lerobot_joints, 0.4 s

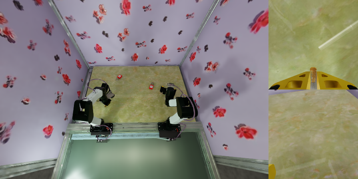R joints 2 90 20 44 14 7, 369 -343 74, 87 -24 -44, -26 -96 0, 94. L joints -9 86 49 -56 0 29, 217 273 52, -5 0 -100, -60 -80 3, 6. Camera -153 10 973, 49 0 -87, -2 -100 0
{"right_j1.pos": 1.6, "right_j2.pos": 90.0, "right_j3.pos": 19.8, "right_j4.pos": 43.8, "right_j5.pos": 13.8, "right_j6.pos": 6.8, "right_grip.pos": 100, "left_j1.pos": -8.9, "left_j2.pos": 85.5, "left_j3.pos": 48.5, "left_j4.pos": -55.6, "left_j5.pos": 0.3, "left_j6.pos": 29.0, "left_grip.pos": 7}

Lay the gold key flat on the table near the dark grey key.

{"right_j1.pos": 1.6, "right_j2.pos": 90.0, "right_j3.pos": 19.8, "right_j4.pos": 43.8, "right_j5.pos": 13.8, "right_j6.pos": 6.8, "right_grip.pos": 100, "left_j1.pos": -3.2, "left_j2.pos": 85.5, "left_j3.pos": 45.7, "left_j4.pos": -50.5, "left_j5.pos": 0.4, "left_j6.pos": 41.5, "left_grip.pos": 0}
